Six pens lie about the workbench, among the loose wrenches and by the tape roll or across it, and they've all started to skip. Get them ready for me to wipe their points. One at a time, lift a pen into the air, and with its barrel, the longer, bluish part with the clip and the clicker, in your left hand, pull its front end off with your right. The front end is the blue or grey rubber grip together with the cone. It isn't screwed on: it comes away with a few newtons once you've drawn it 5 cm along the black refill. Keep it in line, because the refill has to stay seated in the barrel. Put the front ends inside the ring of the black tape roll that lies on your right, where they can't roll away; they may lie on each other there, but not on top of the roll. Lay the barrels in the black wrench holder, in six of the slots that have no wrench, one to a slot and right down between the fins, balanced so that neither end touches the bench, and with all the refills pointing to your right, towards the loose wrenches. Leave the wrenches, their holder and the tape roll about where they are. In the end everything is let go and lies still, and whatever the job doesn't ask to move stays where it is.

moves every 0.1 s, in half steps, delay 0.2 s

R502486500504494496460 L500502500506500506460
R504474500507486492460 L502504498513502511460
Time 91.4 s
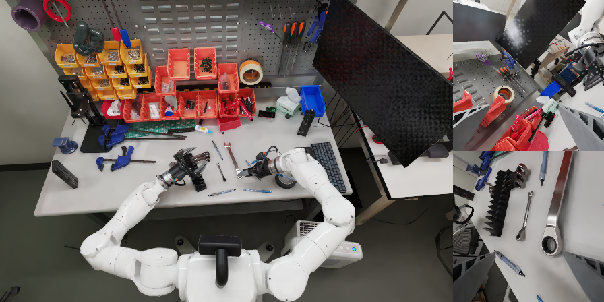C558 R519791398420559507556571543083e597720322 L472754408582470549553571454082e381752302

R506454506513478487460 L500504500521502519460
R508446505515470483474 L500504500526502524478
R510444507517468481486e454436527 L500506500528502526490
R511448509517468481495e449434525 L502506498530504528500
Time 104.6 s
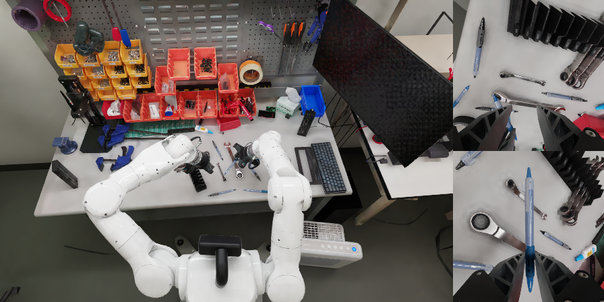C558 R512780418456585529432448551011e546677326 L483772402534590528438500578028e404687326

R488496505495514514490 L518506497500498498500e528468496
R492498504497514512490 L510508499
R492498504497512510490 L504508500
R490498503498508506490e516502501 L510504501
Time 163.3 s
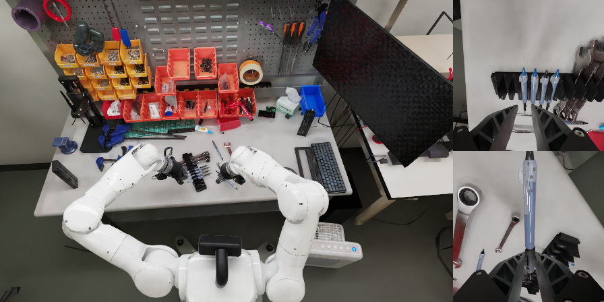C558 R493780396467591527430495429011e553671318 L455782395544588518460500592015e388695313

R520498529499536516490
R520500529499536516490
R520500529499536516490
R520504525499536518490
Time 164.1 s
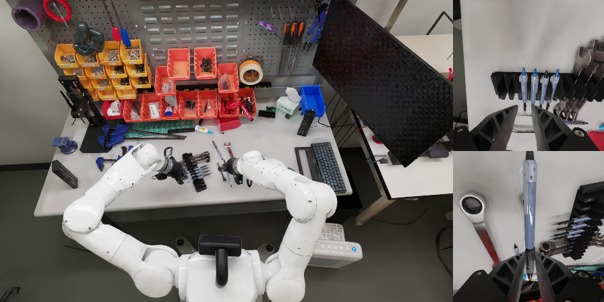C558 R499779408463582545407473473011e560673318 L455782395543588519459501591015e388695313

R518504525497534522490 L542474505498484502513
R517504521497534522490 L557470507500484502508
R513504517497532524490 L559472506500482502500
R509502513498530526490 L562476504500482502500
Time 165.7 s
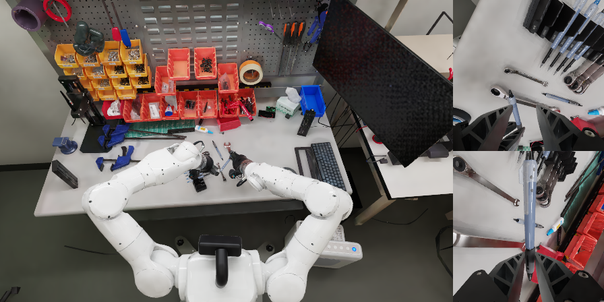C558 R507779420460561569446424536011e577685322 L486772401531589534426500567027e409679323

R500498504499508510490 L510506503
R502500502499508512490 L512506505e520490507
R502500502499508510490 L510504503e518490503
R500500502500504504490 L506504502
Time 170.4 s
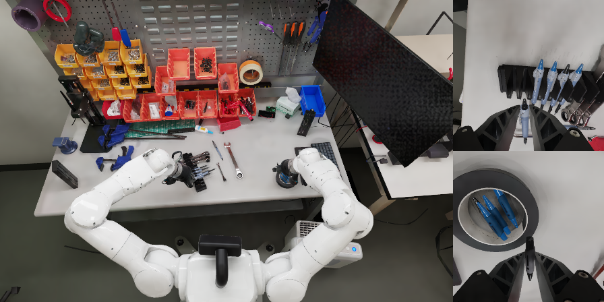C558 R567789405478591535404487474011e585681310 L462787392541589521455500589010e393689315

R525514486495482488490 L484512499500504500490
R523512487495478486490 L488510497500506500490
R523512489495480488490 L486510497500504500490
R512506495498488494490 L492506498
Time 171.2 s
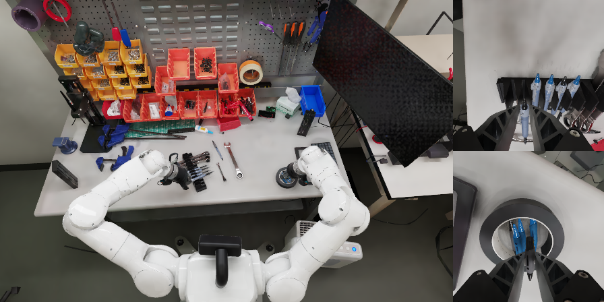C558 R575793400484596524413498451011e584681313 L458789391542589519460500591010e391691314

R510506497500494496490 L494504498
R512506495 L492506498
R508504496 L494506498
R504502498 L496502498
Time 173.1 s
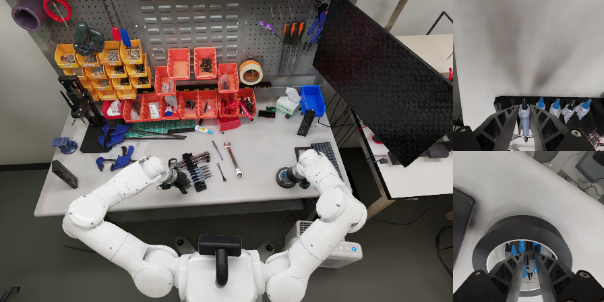C558 R576800397486597522416500446020e583683314 L457797389543588519460500592018e390694314

R498454502 L498458506
R498450502 L497442508
R500454502500500500506 L501440514502494502500
R500458502500500500506 L505446516500490502500
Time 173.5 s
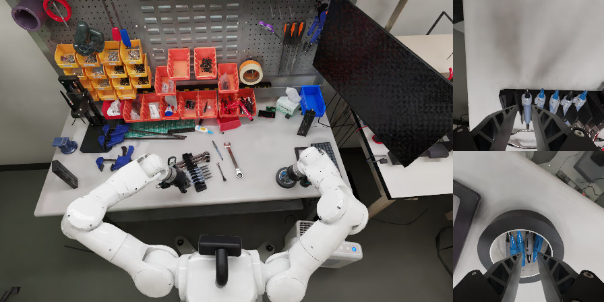C558 R575793397486597522416500446017e583680313 L457790389543588518461501592015e390692313

R502474502 L517464523496480504509
R500486502 L524482531492468506509
R500496500 L534496536491464509506
L541498542493464508500
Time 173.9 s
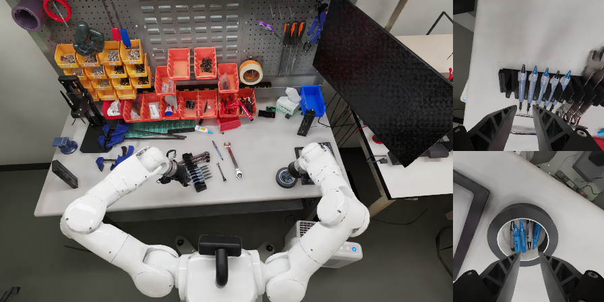C558 R575788398486597522416500446023e582678311 L459782394538590521446503584023e393688314

L545498543495464508500
L543500543494464506500
L543502541494464506500
L541502544496462506500e591466538
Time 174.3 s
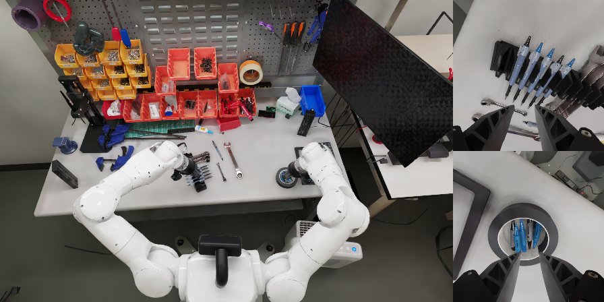C558 R575787398486597522416500446023e582678311 L467782402527593525425504566023e404684322

L543504543498462508500e596468534
L535510544498462508500
L539514542500462506500
L541514544500460506500
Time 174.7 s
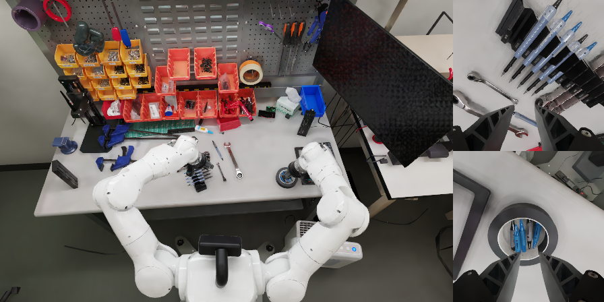C558 R575787398486597522416500446023e581678311 L476783411516594529409503542023e421679330

L541516542502462506500
L539516546504462506500
L539518542504462504500
L538518538504464504500
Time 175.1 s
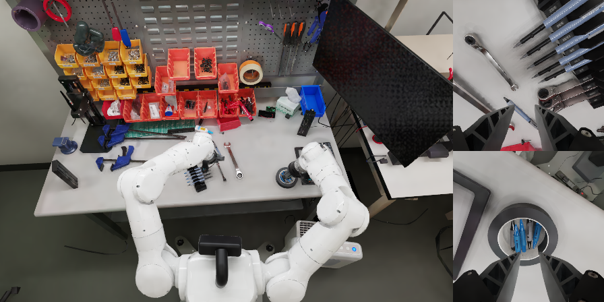C558 R575787398486597522416500446023e581678311 L484786420504594533401500513023e437681336

L525512522502478502500
L525510518504478502500
L521510523506470502500
L523512513504480502500
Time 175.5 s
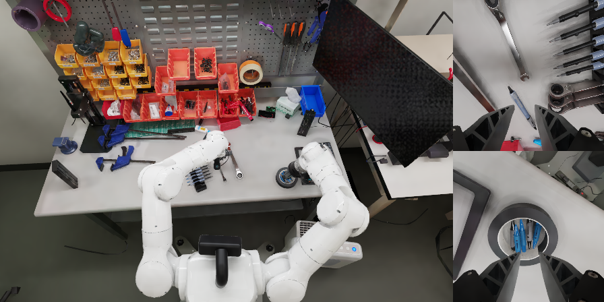C558 R575787398486597522416500446023e581678311 L488788426495593536400498491023e449685340

L517508511506480500500
L515506511506476500500
L518510507504478500500
L512506505502488500500
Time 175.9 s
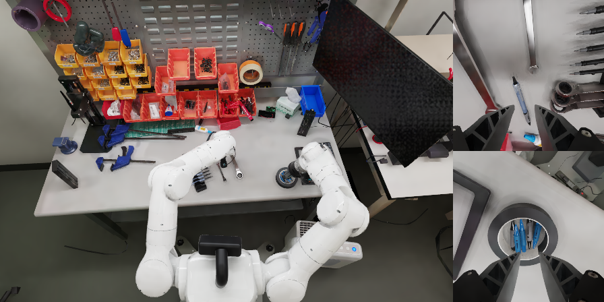C558 R575787398486597522416500446023e581678311 L491790429488591539404499474023e455689341

L510506503502490500500
L512506505504484502500
L516508505504486502500
L516506505502494500500
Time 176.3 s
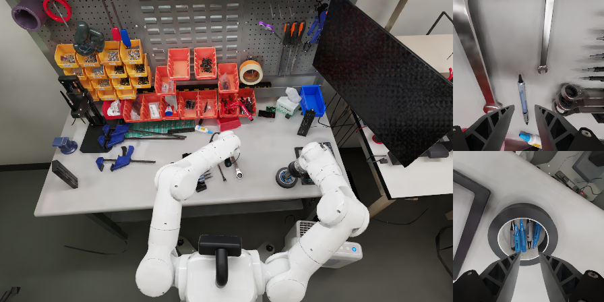C558 R575787398486597522416500446023e581678311 L492791431483590540407499463023e459692342

L510504505
L506504502
L506504498
L504502496
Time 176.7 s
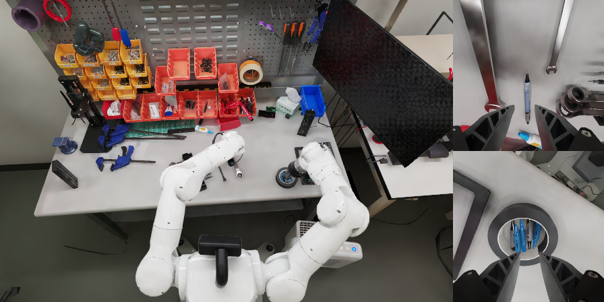C558 R575787398486597522416500446023e581678311 L494791432482590540408500460023e462694343

L504502496
L504502496
L504502498
L504502498
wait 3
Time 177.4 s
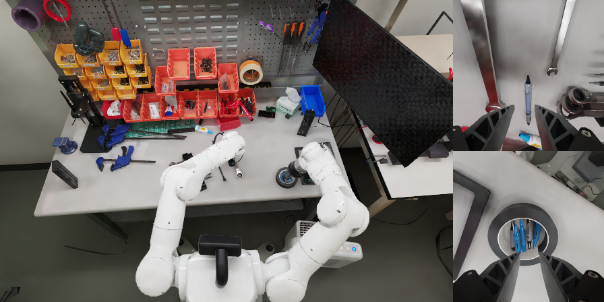C558 R575787398486597522416500446023e581678311 L495792432482590540408500460023e462695343

hold
L500506500
L498512500
L496526502502498500500
L492536504
L492542500
L494538502
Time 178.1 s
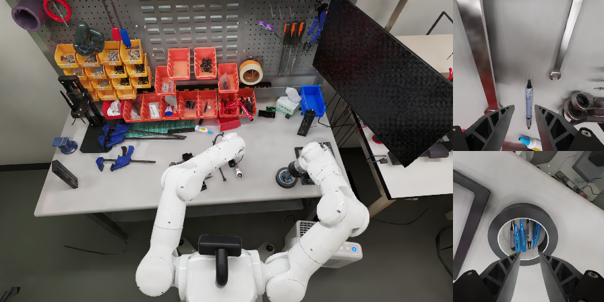C558 R575787398486597522416500446023e581678311 L494796432482590540409500459023e462697344

L496528504
L496518504
L496506504500498500476
L498502502500500500476
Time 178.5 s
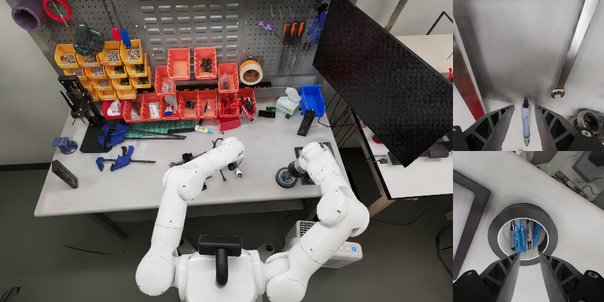C558 R575787398486597522416500446023e581678311 L494802432482590540409500459023e462700345

L498498502500500500488
L498500502500500500490
L498500502500500500490
L498500502502500500490
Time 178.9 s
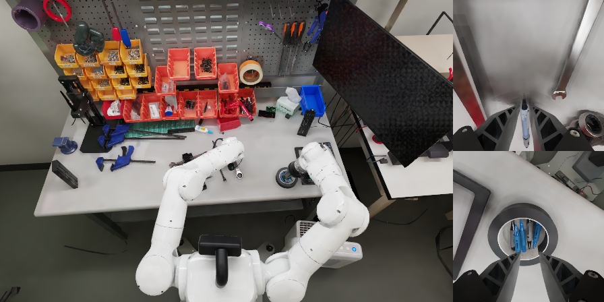C558 R575787398486597522416500446023e581678311 L494802432482590540409500459010e463700345

L498476502
L498452500
L498430502498506500490e478470493
L500426498496512500490e471468492
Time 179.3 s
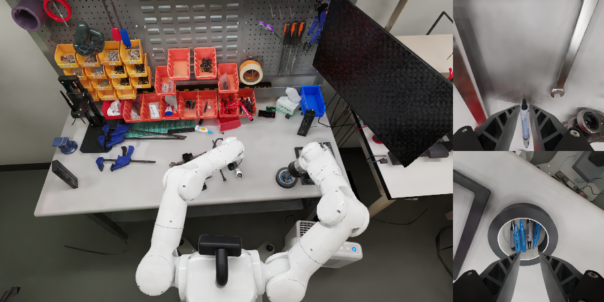C558 R575787398486597522416500446023e581678311 L493798432482590540409500459010e461698345

L502440500498510498490
R492496502502492500500 L504448496494520498490
R484492505504486498500 L501448488490534501490
R465482512506474498500 L499454490492538498490
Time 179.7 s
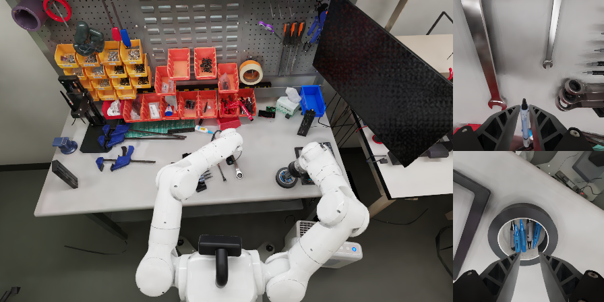C558 R575787398486597521417500444023e581678311 L494787431486592538405498470010e457692343

R447474517508464498500 L503470484492538498490
R439470524510460497500 L502488474492538498490
R437472524510460495500 L504494472494538498490
R435474524512460495500 L502500472494538496490
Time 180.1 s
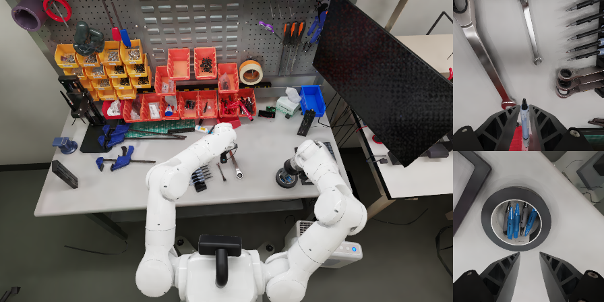C558 R566783401482596523432505427023e579677312 L494780427497594535400497499010e450687341

R435476522512460495500 L504500472496538496490
R435478522510462495500 L502496474498538496490
R435478524510462495500 L506498474498540496490
R433482522512462495500 L505498478498538496490e446512503
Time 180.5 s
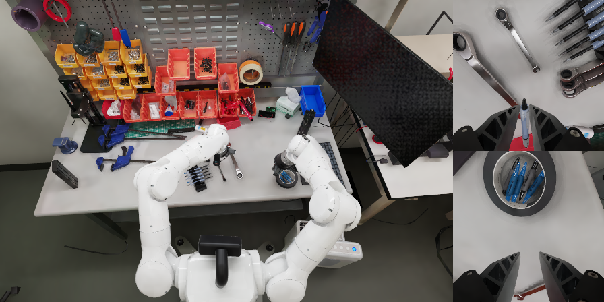C558 R554777405479595525455513412023e574675314 L495780422507595531404498527010e441685339

R435484522512462495500e465496516 L507498478498538494490
R433486522512460495500e463498518 L509500479500540492490
R437490524512460493500 L507500482502540494490
R435494522512462493500 L505500482502538494490e468506496
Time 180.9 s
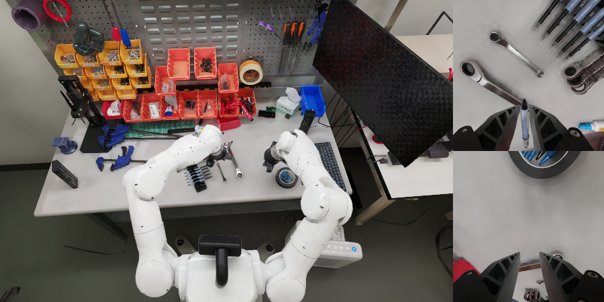C558 R541773410475593527481522404023e568675317 L495780418518595527416500554010e432686339

R435496520514464493500 L507498484502538492490e478500493
R459498513508478498500 L498498492502522496490
R465500512508478498500 L496500494504520496490
R465502514510472495500 L503498492506530496490
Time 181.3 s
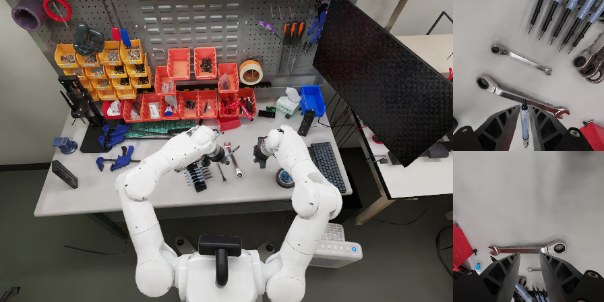C558 R530772414472592528504530405023e563676320 L496780415527593523431503572010e426688339

R465502510508476498500 L502498492502522496490e502488492
R473506510508478498500 L502500494504520494490e507484492
R477508511510478495500 L496500498506522498490
R477508509508480498500 L494502494504520498490
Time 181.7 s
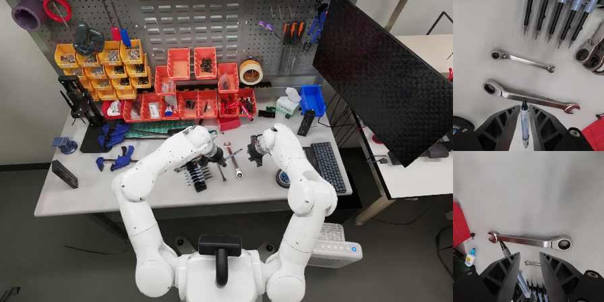C558 R524772416470591529522536409023e561677323 L497779413535591521445502584010e424688338

R482506505506486498500 L500498498504514496490
R486506505504490498500e486502505 L498500496502510498490
R484506505504490500500 L500500494502510498490
R486506507504490500500 L500500494502510498490
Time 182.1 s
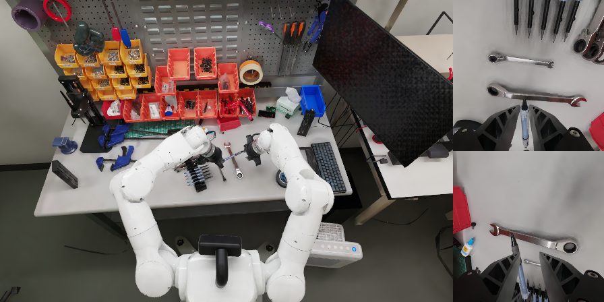C558 R521773417469590529532539414023e559678324 L497779412538590519455500589010e424687338

R492506504504492498500 L498500496502508498490
R492504504
R490502503 L498500496
R492502500
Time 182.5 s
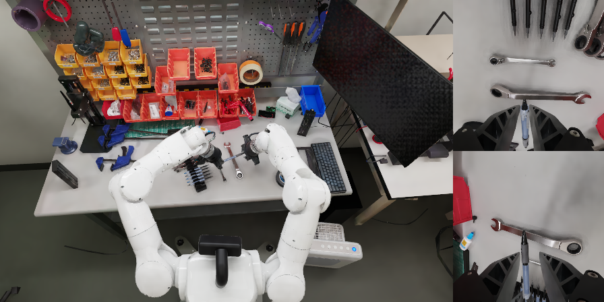C558 R519774419469590530537541416023e558678325 L497780412540590518460500592010e423687337

R496502500
hold
hold
hold
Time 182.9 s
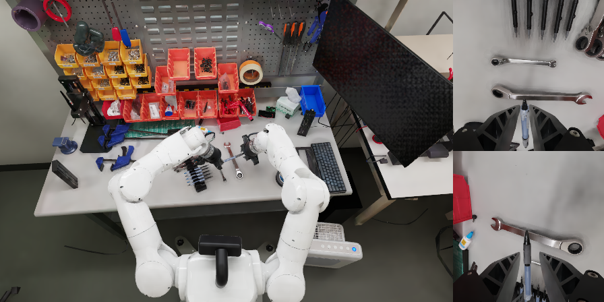C558 R518775419469590530537541417023e557679326 L497780411540590518460500592010e423687337

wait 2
R494506504
R489514511
R487522511
R487528511
R490522507
R494516504
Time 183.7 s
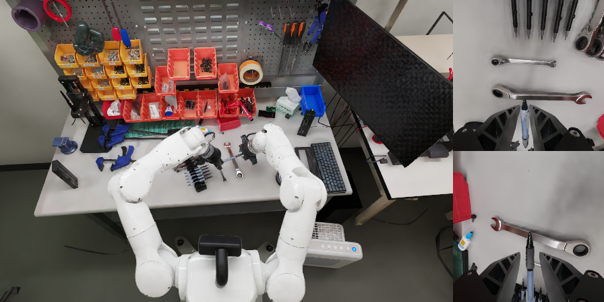C558 R516778421468590530537541417023e556680328 L497780411540590518460500592010e422687337

R498506502500498500477
R500502502500498500477
R500500500500500500489
R500500500500500500490
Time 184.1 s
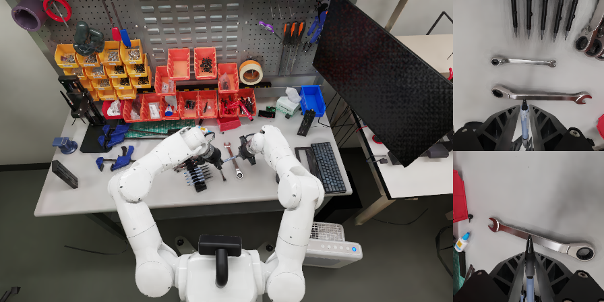C558 R515780421468590530538541417010e555682329 L497780411540590518460500592010e422687337

R500500500500500498490
R500500500500500498490
R508500503
R516500507
R537500516
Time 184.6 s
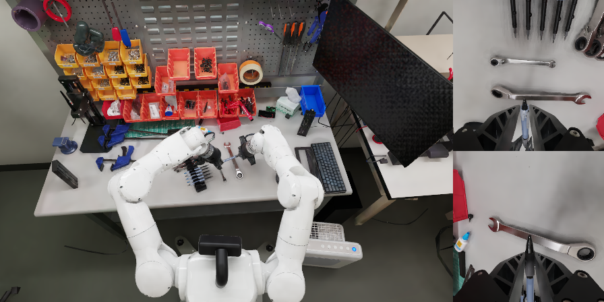C558 R515780421468590530538541417010e556683329 L497780411540590518460500592010e422687337

R558500526
R572500534
R574500533
R566502526498504500490
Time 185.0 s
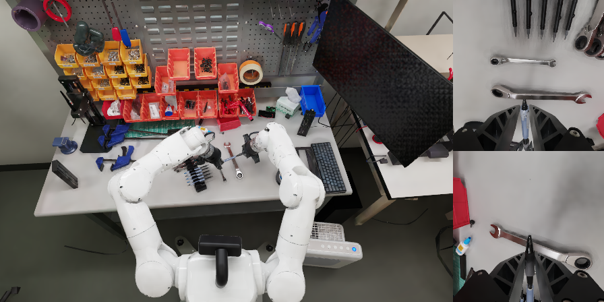C558 R524780425468590529538541417010e558685331 L497779411540590518460500592010e422687337

R559504520498506500490 L498500498
R546504505492518502490 L488500493
R541504489486528505490 L479500487
R543502477486534505490 L467500480
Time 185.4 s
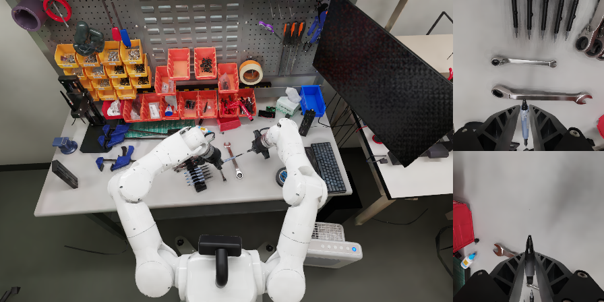C558 R535780429469591529533539414010e562689332 L496780410540590518460500592010e421687336

R550500469484536505490e509476481 L458500475
R550498465484536505490e509474477 L454500473
R556498466486538501490 L454500473
R550500465486538503490 L454502471
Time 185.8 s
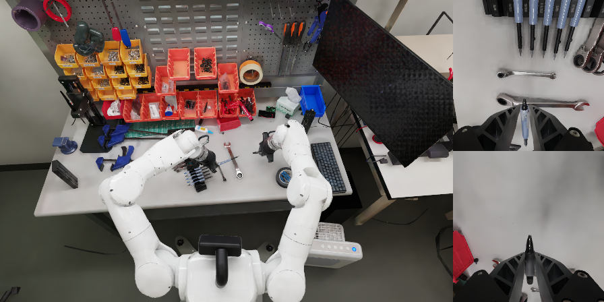C558 R544780424473593526508530405010e565687330 L488780406540590518460500592010e414686332

R552500465486538503490 L454504471
R552506463486538503490 L456508469
R550512463486538503490 L456510471
R550518465486538503490 L454514471
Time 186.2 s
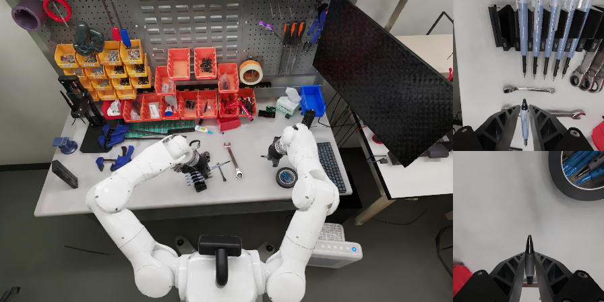C558 R553781417478595524481520404010e567683326 L479780400540590518460500592010e406685326

R550520467488538503490 L454518471e452518469
R552524467488538503490 L456520469e454522469
R552528465488540503490 L458520471
R546528467490540501490 L464518474
